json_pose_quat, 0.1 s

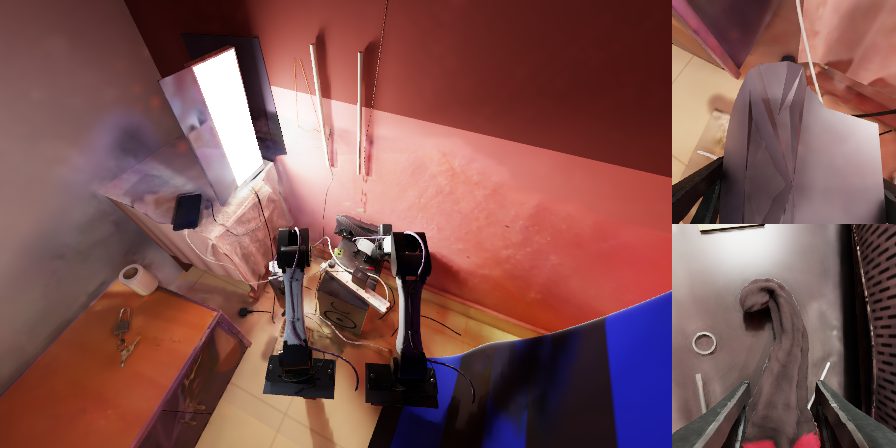R 489 -70 395, 32 31 -89, 90 -39 19, 44. L 374 305 344, -14 57 -81, 98 21 -2, 76. Camera -118 50 1394, 62 3 -79, 7 -100 2
{"right": {"position": [0.489, -0.070, 0.395], "rotation": [0.038, -0.800, -0.553, -0.229], "gripper": 0.044}, "left": {"position": [0.374, 0.305, 0.344], "rotation": [0.245, -0.601, -0.737, -0.187], "gripper": 0.076}}

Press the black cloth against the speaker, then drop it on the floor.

{"right": {"position": [0.489, -0.071, 0.395], "gripper": 0.036}, "left": {"gripper": 0.035}}
